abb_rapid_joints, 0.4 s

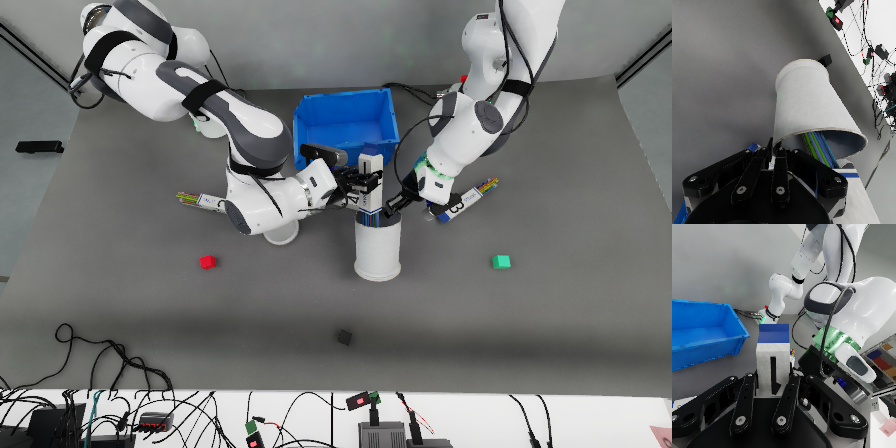R joints 8 44 42 -76 39 114 -132, 454 101 348, -50 75 -43, 55 66 50, 42. L joints -16 6 -18 -129 -28 154 -43, 507 161 215, 18 -40 -90, 50 -75 44, 9. Camera 801 35 941, -34 -4 -94, 0 100 -4
T_ROB_R: MoveAbsJ [7.7,43.6,42.4,-76.0,39.0,114.2,-132.2], vmax, fine, tool0;
T_ROB_R: g_MoveTo 42.2;
T_ROB_L: MoveAbsJ [-15.5,5.7,-17.9,-129.0,-28.1,154.1,-43.2], vmax, fine, tool0;
T_ROB_L: g_MoveTo 9.4;

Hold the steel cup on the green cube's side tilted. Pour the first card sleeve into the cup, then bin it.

T_ROB_R: MoveAbsJ [6.1,41.2,45.1,-78.4,42.3,114.8,-127.8], vmax, fine, tool0;
T_ROB_R: g_MoveTo 2.1;
T_ROB_L: MoveAbsJ [-14.9,5.9,-17.5,-125.9,-27.8,148.1,-44.9], vmax, fine, tool0;
T_ROB_L: g_MoveTo 0.0;
